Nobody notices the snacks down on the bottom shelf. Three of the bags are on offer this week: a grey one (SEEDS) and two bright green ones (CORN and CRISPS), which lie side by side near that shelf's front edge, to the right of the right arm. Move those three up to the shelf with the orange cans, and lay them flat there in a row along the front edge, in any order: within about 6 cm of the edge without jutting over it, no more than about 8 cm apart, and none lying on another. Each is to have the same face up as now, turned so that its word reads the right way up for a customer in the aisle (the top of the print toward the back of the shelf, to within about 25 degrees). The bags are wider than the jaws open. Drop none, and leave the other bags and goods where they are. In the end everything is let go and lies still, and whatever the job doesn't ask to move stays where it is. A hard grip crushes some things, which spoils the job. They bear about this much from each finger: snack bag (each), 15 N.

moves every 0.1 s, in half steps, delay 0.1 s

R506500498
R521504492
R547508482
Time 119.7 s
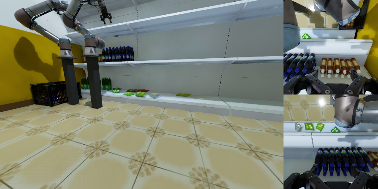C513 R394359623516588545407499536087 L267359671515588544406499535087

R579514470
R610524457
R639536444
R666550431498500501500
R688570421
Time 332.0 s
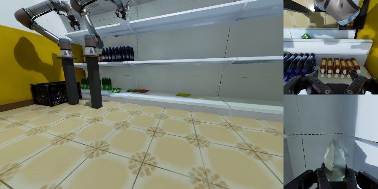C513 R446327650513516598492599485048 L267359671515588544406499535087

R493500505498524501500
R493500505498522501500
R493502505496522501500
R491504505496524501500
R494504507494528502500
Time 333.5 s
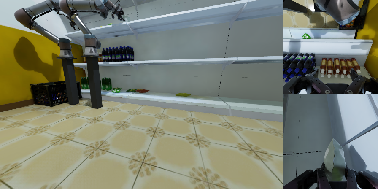C513 R443329653562527573478596484048 L267359671515588544406499535087

R493500505494540502500
R493500505494538502500
R493500503494536502500
R493500503494532502500
R494500502494530500500
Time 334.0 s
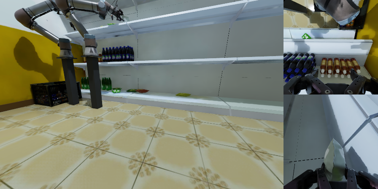C513 R442329654574530560474595485048 L267359671515588544406499535087

R494500502496528500500
R495500504496526500500
R495500504496526501500
R495500504496526501500
R496500501496520501500
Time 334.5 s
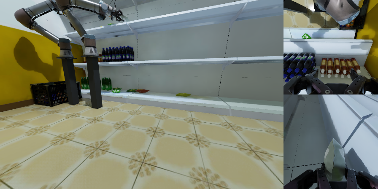C513 R441330655582532548471595487048 L267359671515588544406499535087

R496502501496520501500
R496502501496520501500
R496502501496522501500
R496502501496524501500
R495502504496524501500
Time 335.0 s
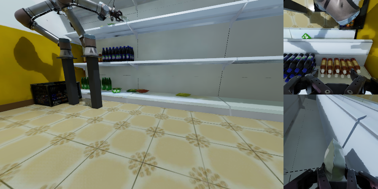C513 R440330655586533538469594488048 L267359671515588544406499535087

R496502501496520501500
R496502501496516501500
R498500501498510501500
hold
hold
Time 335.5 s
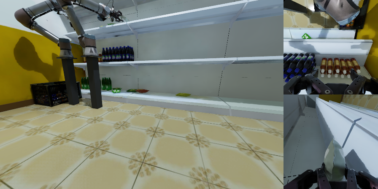C513 R440330655589535529467594489048 L267359671515588544406499535087

hold
hold
hold
hold
R504506499
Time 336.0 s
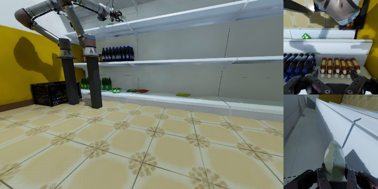C513 R440330655590535528467594490048 L267359671515588544406499535087

R506510498499500503500
R506512498
R507516497498500505500
R507518497
R506516498
R506516498
R505514496500500504500
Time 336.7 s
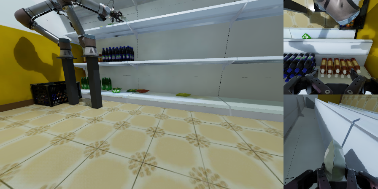C513 R441332655589536528465593489048 L267359671515588544406499535087

R505514496
R505512496
R503510497498500505500
R502510499496500508500
R502510499497500510500
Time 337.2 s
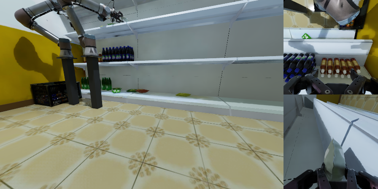C513 R441333655588538527464592489048 L267359671515588544406499535087

R502508499497500510500
R501508497497500510500
R501508497497500510500
R501508497497500510500
R501508497497500510500
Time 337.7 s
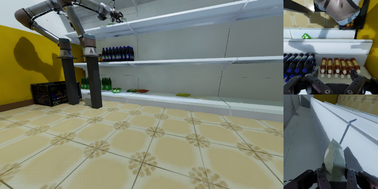C513 R442335655586543527459590487048 L267359671515588544406499535087

R502506499497500510500
R500504500498500507500
hold
hold
hold
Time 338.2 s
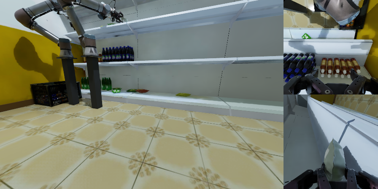C513 R442336655584547526455588486048 L267359671515588544406499535087

R500500500500500500539
R499500498500500500539
R501500497500500500539
R499500498500500500539
R500500500500500500528
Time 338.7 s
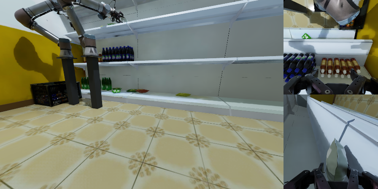C513 R442336655584547526455588486066 L267359671515588544406499535087

R500500500500500500514
hold
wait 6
R500504500
R500506500
R500510500
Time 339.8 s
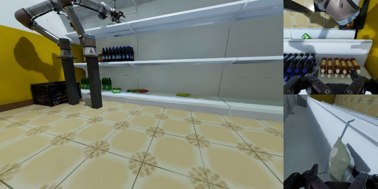C513 R442336655584547526455588486087 L267359671515588544406499535087

R500514500
R488510496
R478506491
R468502489
R461498487
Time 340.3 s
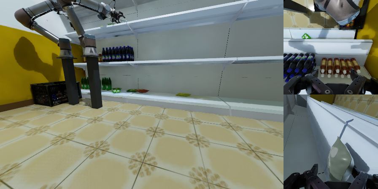C513 R441337654584547526455588486087 L267359671515588544406499535087

R456498486
R456498486
R459490488498496501500
R462482489499494503500
R463474488499492503500
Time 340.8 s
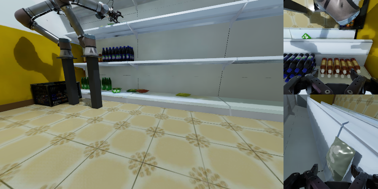C513 R435336652584547526455588486087 L267359671515588544406499535087

R466468489499490503500
R474472493499492503500
R478470493499490503500
R481468494499490503500
R481462494499488503500
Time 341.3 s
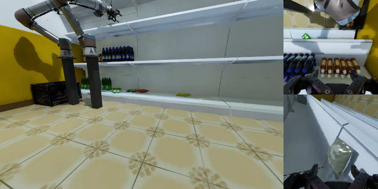C513 R430332651582548530454587483087 L267359671515588544406499535087

R481458494499486503500
R481456494499486503500
R480454493499486503500
R483464496499488503500
R488474496499492503500
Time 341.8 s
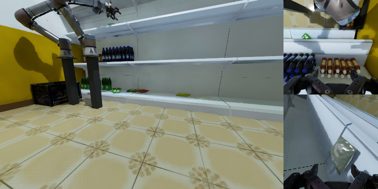C513 R427326650579550535455587480087 L267359671515588544406499535087

R492484496
R497492497
R497496499
hold
hold
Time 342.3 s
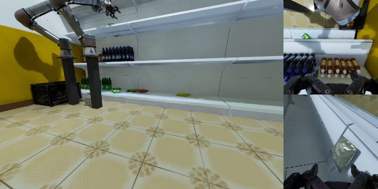C513 R426324650578551537454586478087 L267359671515588544406499535087

hold
hold
hold
hold
hold
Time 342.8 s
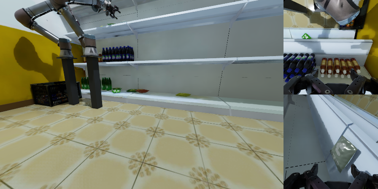C513 R426324650578551537454586478087 L267359671515588544406499535087

hold
hold
hold
hold
hold
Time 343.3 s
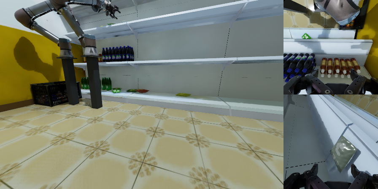C513 R426324650578551537454586478087 L267359671515588544406499535087

hold
hold
hold
hold
hold
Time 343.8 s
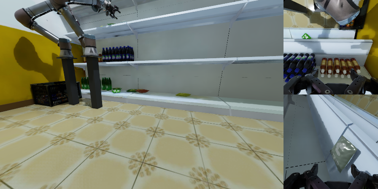C513 R426324650578551537454586478087 L267359671515588544406499535087

done
